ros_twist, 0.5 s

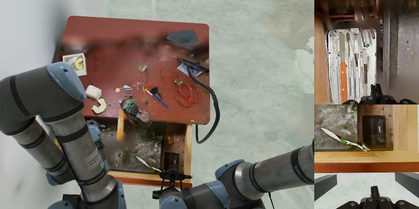R 99 -38 19, 18 0 -98, -5 -100 0, 0. L 298 366 -152, 1 32 -95, -4 -95 -32, 4. Camera 74 8 1012, 37 1 -93, 3 -100 0

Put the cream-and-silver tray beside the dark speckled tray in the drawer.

right_twist: {linear: {x: 0.001, y: -0.001, z: 0.001}, angular: {x: 0.00, y: 0.00, z: 0.00}}
right_gripper: {position: 0.000}
left_twist: {linear: {x: 0.001, y: 0.001, z: 0.000}, angular: {x: 0.00, y: 0.00, z: 0.00}}
left_gripper: {position: 0.000}
